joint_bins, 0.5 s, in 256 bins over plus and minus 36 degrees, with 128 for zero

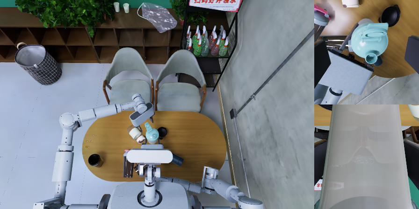R joints -27 96 11 -76 136 -75 87, 474 14 196, 86 3 -51, -3 100 2, 81. L joints -53 88 17 -72 -112 74 -104, 509 53 367, -12 -12 -99, 64 -76 1, 87. Camera 65 -22 1526, 46 0 -89, 1 -100 0

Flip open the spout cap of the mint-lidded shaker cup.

84 125 215 131 68 172 136 116 128 128 128 128 128 128 128 254
